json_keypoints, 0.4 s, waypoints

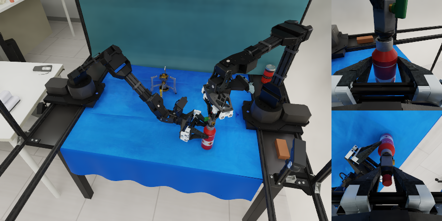R -217 -204 195, 1 1 -100, -88 -47 -1, 24. L -214 -197 95, -30 -95 1, -95 30 -1, 49. Camera -819 -128 792, 70 13 -70, 17 -99 -1
{"right": {"points": [-218.5, -204.8, 314.7, -197.9, -193.5, 195.0, -236.6, -213.9, 194.4]}, "left": {"points": [-176.9, -83.2, 93.2, -246.4, -186.9, 94.6, -180.7, -207.9, 95.1]}}

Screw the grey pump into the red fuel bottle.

{"right": {"points": [-218.0, -205.8, 305.1, -208.0, -200.1, 185.2, -225.7, -209.4, 185.0]}, "left": {"points": [-176.8, -83.2, 93.1, -226.0, -193.4, 94.7, -200.9, -201.5, 94.9]}}
